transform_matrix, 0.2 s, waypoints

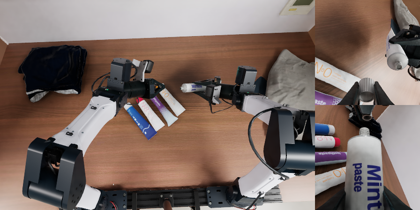R 399 -129 134, 29 94 -19, 77 -11 63, 30. L 392 7 166, 31 -79 -52, -43 -61 67, 16. Camera 72 27 796, 36 -1 -93, -4 -100 -1
right matrix: -0.570 0.768 0.293 0.399 0.330 -0.113 0.937 -0.129 0.753 0.631 -0.189 0.134; gripper: 0.030
left matrix: 0.847 -0.428 0.314 0.392 -0.012 -0.607 -0.794 0.007 0.531 0.669 -0.520 0.166; gripper: 0.016

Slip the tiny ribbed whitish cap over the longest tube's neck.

right matrix: -0.578 0.762 0.290 0.398 0.330 -0.107 0.938 -0.129 0.746 0.638 -0.190 0.134; gripper: 0.014
left matrix: 0.769 -0.595 0.233 0.372 -0.107 -0.479 -0.871 -0.034 0.630 0.645 -0.432 0.182; gripper: 0.010
